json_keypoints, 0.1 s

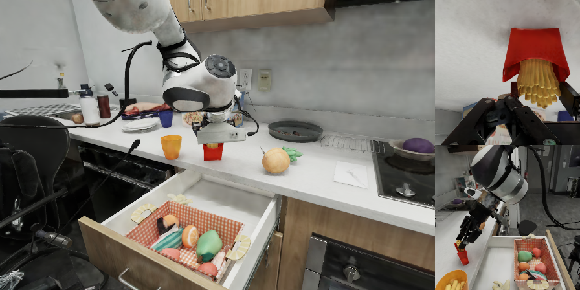R 683 227 288, 41 56 -72, -82 58 -2, 52. Camera 173 -346 551, 64 68 -36, 73 -69 -1
{"arm": {"points": [633.5, 160.0, 374.0, 712.3, 206.2, 288.2, 653.5, 247.9, 286.9]}}

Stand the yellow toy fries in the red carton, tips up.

{"arm": {"points": [632.8, 159.9, 368.7, 696.2, 219.3, 284.4, 670.2, 237.5, 283.7]}}
